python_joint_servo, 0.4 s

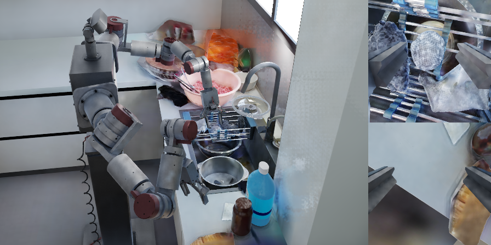R joints 135 -26 -87 -123 85 130 13, 310 -474 305, 29 -2 -96, 61 -76 21, 82. L joints 10 76 -4 -63 -78 70 15, 511 159 194, 16 -17 -97, -98 -17 -13, 63. Camera 110 -1551 1405, 11 82 -56, 99 -14 0
right.servo_j([2.355, -0.450, -1.525, -2.152, 1.479, 2.270, 0.230])
right.gripper.move(0.082)
left.servo_j([0.178, 1.332, -0.076, -1.095, -1.356, 1.229, 0.263])
left.gripper.move(0.063)

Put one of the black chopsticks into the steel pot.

left.servo_j([0.022, 1.215, -0.180, -1.393, -1.416, 1.453, 0.097])
left.gripper.move(0.055)
